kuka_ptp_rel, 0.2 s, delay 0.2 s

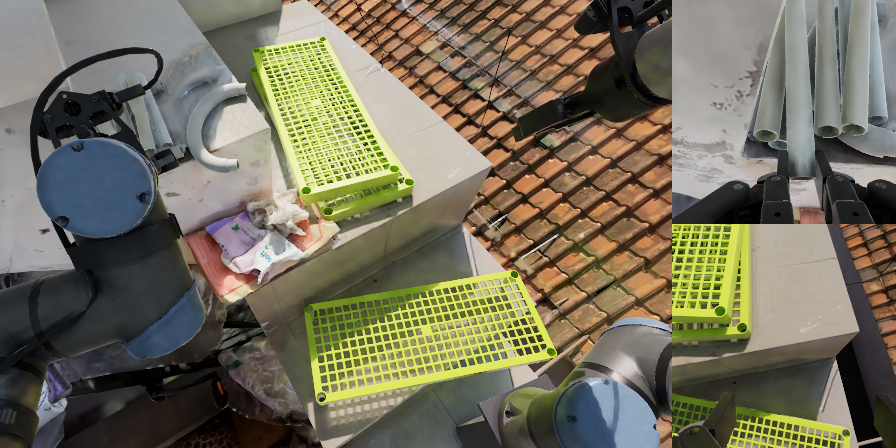R joints -72 -54 -111 -77 82 16, 375 -364 534, 48 1 -88, 0 -100 -1, 88. L joints -90 -76 -117 -29 101 -11, 539 229 491, 72 19 -67, 26 -97 0, 19. Camera 98 57 911, 51 -18 -84, -35 -94 -1

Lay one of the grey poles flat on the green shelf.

L: PTP_REL {A1 -0.05, A2 -0.01, A3 0.05, A4 -0.06, A5 0.03, A6 -0.04}
L: GRIP(0.4)
